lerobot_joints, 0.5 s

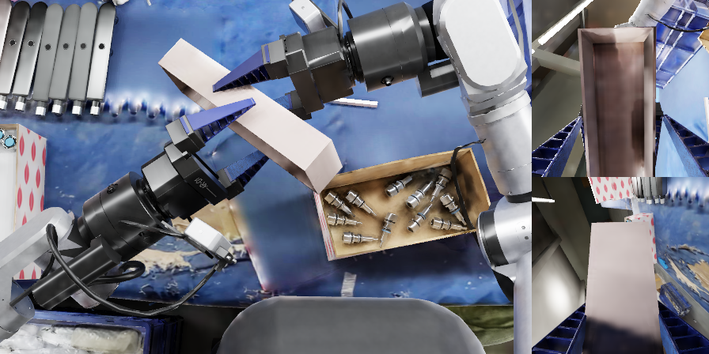R joints -56 -26 19 -74 66 -81 126, 379 80 230, -19 96 -21, -21 -25 -95, 72. L joints -1 62 -24 -136 8 -10 123, 339 41 246, 50 -86 11, -21 -25 -95, 103. Camera 161 8 865, 19 4 -98, 1 -100 -4
{"right_j1.pos": -56.4, "right_j2.pos": -26.3, "right_j3.pos": 18.7, "right_j4.pos": -73.8, "right_j5.pos": 66.1, "right_j6.pos": -81.0, "right_j7.pos": 126.0, "right_grip.pos": 70, "left_j1.pos": -1.1, "left_j2.pos": 62.2, "left_j3.pos": -24.4, "left_j4.pos": -135.9, "left_j5.pos": 8.3, "left_j6.pos": -9.7, "left_j7.pos": 122.8, "left_grip.pos": 100}

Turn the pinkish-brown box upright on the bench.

{"right_j1.pos": -56.4, "right_j2.pos": -26.3, "right_j3.pos": 18.7, "right_j4.pos": -73.8, "right_j5.pos": 66.1, "right_j6.pos": -81.0, "right_j7.pos": 126.0, "right_grip.pos": 30, "left_j1.pos": -1.6, "left_j2.pos": 62.5, "left_j3.pos": -24.5, "left_j4.pos": -135.6, "left_j5.pos": 8.3, "left_j6.pos": -10.1, "left_j7.pos": 122.3, "left_grip.pos": 46}
